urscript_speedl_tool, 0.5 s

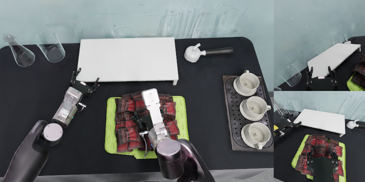R 18 744 275, -21 65 73, 96 1 27, 69. L -207 751 428, 34 12 93, 86 36 -36, 69. Camera 862, -2 90 44, 100 2 0

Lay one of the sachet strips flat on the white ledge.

speedl(in_tool([-0.035, -0.001, 0.029, 0.00, -0.01, 0.00]), a=5) # right
rq_move(0) # right
speedl(in_tool([0.000, 0.000, 0.000, 0.00, 0.00, 0.00]), a=5) # left
rq_move(0) # left
